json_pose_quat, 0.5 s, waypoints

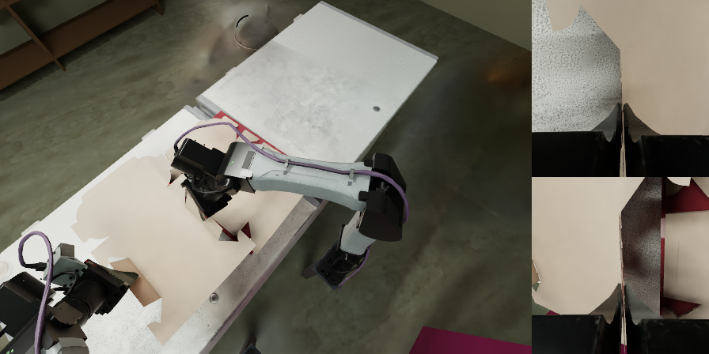R 329 -7 163, 36 40 -84, -2 -90 -43, 2. L 342 204 154, 43 -38 -82, -2 -91 41, 2. Camera 90 18 777, 29 -31 -91, -72 -69 0
{"right": {"position": [0.329, -0.007, 0.163], "rotation": [0.216, -0.959, 0.049, -0.177], "gripper": 0.002}, "left": {"position": [0.342, 0.204, 0.154], "rotation": [0.208, 0.952, 0.037, 0.219], "gripper": 0.002}}

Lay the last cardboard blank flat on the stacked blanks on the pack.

{"right": {"position": [0.332, -0.091, 0.155], "rotation": [0.212, -0.962, 0.024, -0.172], "gripper": 0.000}, "left": {"position": [0.337, 0.117, 0.153], "rotation": [0.210, 0.952, 0.063, 0.214], "gripper": 0.000}}
